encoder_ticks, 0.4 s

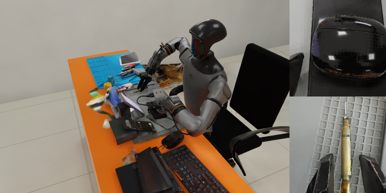R joints 48 -79 -27 -26 77 31 5, 199 -285 12, 55 13 -83, 20 -98 -2, 24. L joints -62 35 -65 -26 -55 55 -15, 183 -81 11, -5 -70 -71, -100 7 1, 80. Camera 552 701 723, -29 -75 -59, -93 36 0
2597,1144,1744,1749,2924,2397,2109,24,1344,2449,1311,1754,1419,2670,1879,80

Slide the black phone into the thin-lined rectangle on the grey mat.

2630,1145,1677,1734,2935,2422,2120,25,1327,2473,1340,1725,1384,2696,1874,82
